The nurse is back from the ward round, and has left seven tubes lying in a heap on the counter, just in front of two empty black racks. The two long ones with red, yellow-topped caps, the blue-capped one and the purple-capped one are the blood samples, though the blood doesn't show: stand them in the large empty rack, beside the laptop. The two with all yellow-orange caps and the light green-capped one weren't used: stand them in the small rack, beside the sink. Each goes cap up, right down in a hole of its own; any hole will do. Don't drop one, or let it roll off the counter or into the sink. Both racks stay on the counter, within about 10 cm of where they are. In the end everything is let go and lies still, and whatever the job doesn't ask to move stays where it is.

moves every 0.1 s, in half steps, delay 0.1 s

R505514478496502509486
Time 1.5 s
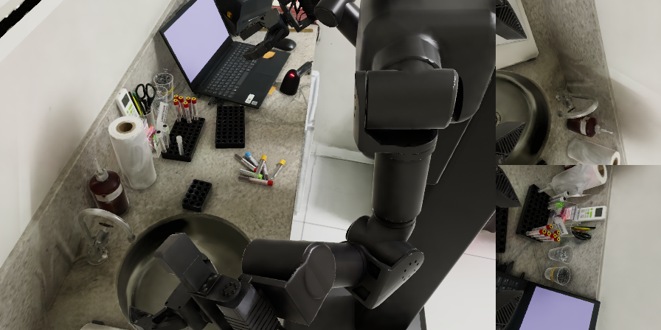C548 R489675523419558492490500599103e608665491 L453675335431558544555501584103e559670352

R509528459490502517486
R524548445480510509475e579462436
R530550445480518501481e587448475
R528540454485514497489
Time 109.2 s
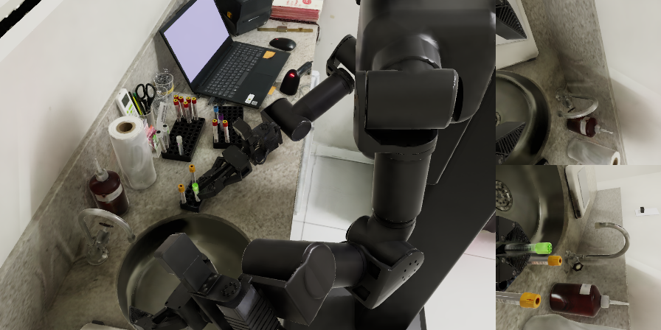C548 R463722423426525438436500577011e577669502 L453675335431558544555501584103e559670352

R503504497
R503504497
R503504497
R502504500
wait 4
R502502500500500500514
R502502500500500500513
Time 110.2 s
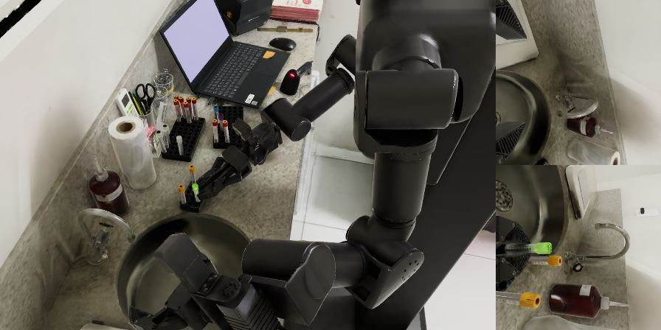C548 R463722423426525438436500577011e577669502 L453675335431558544555501584103e559670352

R502502501500500500511
R498492500
R508490508
R516490515
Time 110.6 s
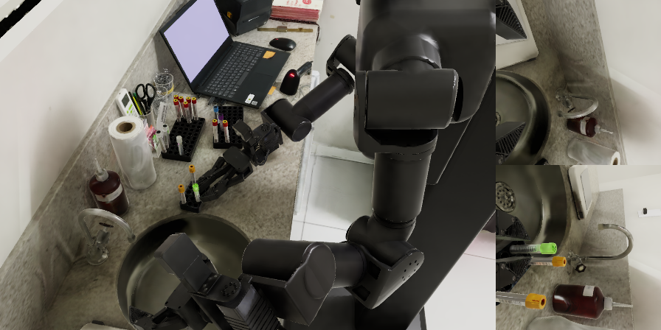C548 R464724423426527438436500577023e577669502 L453675335431558544555501584103e559670352

R527488526
R532480529
R540468538
R545456541
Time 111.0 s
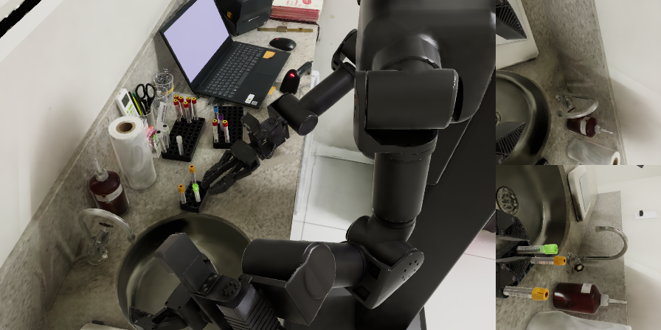C548 R470720427426526438435500576023e583666508 L453675335431558544555501584103e559670352

R545436541
R541420535
R533414527
R526418523
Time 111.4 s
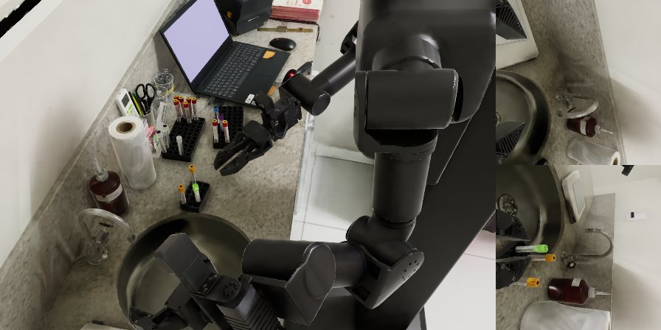C548 R478708435426526438436500576023e592660519 L453675335431558544555501584103e559670352

R513450513
R503480505e511496502
Re506504492
R498496500
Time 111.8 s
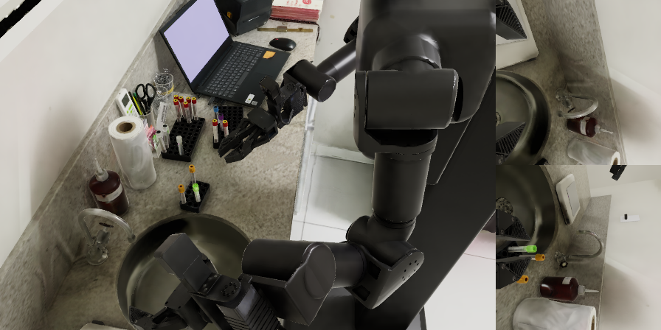C548 R481700437426526438435500576023e596655524 L453675335431558544555501584103e559670352

R498496500
R498496499
R498496499
hold
hold
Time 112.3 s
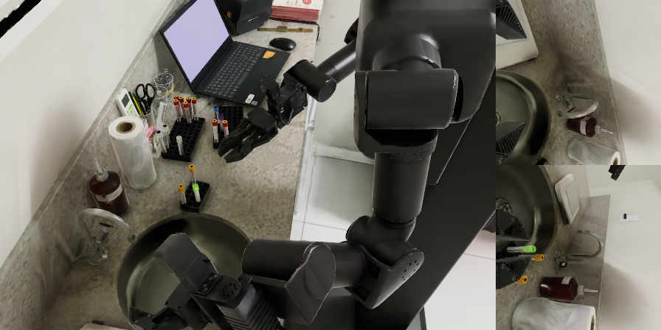C548 R481700437426526438436500576023e596656524 L453675335431558544555501584103e559670352

hold
hold
hold
hold
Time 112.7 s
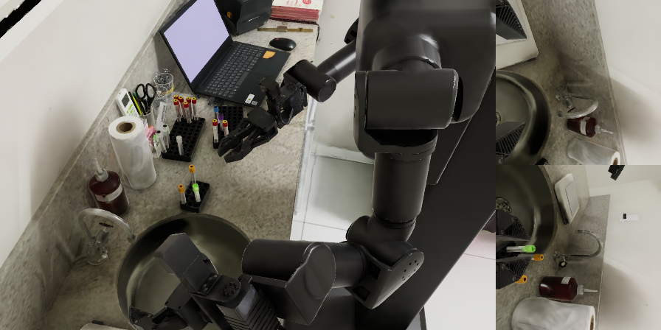C548 R481699437426526438436500577023e596656524 L453675335431558544555501584103e559670352

hold
hold
hold
hold
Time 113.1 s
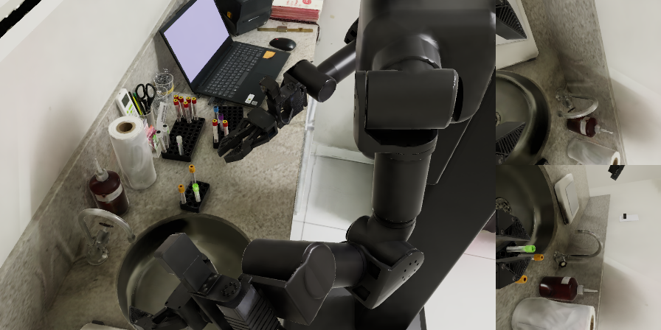C548 R481699437426526438436500577023e596656523 L453675335431558544555501584103e559670352

hold
hold
hold
hold
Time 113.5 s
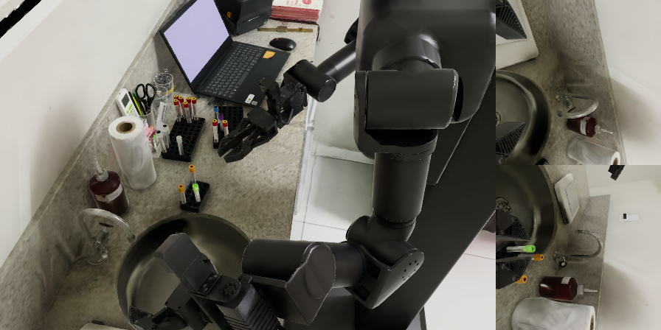C548 R481699437426526438436500577023e596656523 L453675335431558544555501584103e559670352

done
